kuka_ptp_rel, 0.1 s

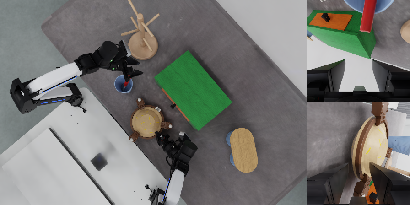R joints 21 79 26 -8 -48 35, 187 -94 46, 1 81 -59, 2 59 81, 40. L joints -9 61 45 -22 25 -9, 307 179 180, 61 -54 -59, 35 84 -41, 51. Camera 176 -70 1286, 7 9 -99, 75 -66 0

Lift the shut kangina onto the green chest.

R: PTP_REL {A1 0.55, A2 0.56, A3 -0.19, A4 1.26, A5 0.26, A6 0.69}
R: GRIP(39.7)
L: GRIP(49.8)
